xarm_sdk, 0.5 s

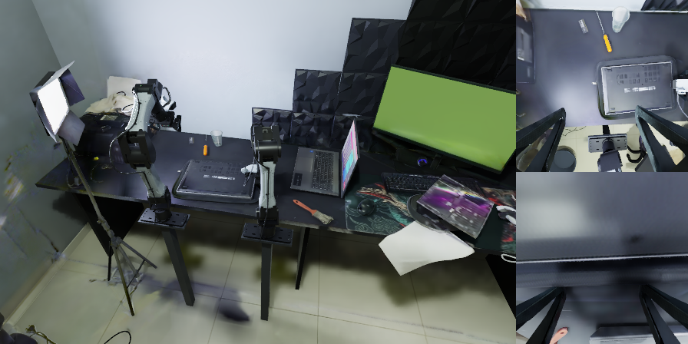R 300 -168 15, 3 -9 -100, 100 3 3, 98. L 272 271 297, 43 -3 -90, 0 -100 3, 98. Camera -744 -327 959, 76 14 -64, 18 -98 0
right.set_servo_cartesian([300.2, -167.8, 14.8, 178.5, 5.3, 91.6])
right.set_gripper_position(845)
left.set_servo_cartesian([272.5, 270.6, 297.4, 178.1, -25.4, 0.8])
left.set_gripper_position(850)

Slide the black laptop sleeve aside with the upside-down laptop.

right.set_servo_cartesian([302.6, -132.3, 10.4, 178.5, -0.8, 92.5])
right.set_gripper_position(850)
left.set_servo_cartesian([272.4, 270.6, 297.6, 178.1, -25.4, 0.8])
